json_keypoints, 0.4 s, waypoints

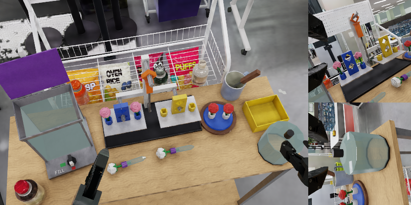R 409 -392 238, 81 -13 -57, 17 99 1, 52. L 446 168 287, 90 -35 -26, -10 41 -91, 48. Camera 152 77 1088, 47 -8 -88, -17 -99 0
{"right": {"points": [311.8, -376.3, 306.6, 403.3, -427.0, 237.8, 415.2, -356.2, 238.8]}, "left": {"points": [338.0, 209.7, 318.1, 442.7, 181.8, 256.4, 449.7, 154.4, 317.8]}}

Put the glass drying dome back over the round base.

{"right": {"points": [305.9, -377.6, 302.4, 397.1, -429.4, 233.8, 409.2, -358.2, 234.2]}, "left": {"points": [338.0, 209.7, 317.9, 442.7, 182.0, 256.2, 449.7, 154.4, 317.7]}}
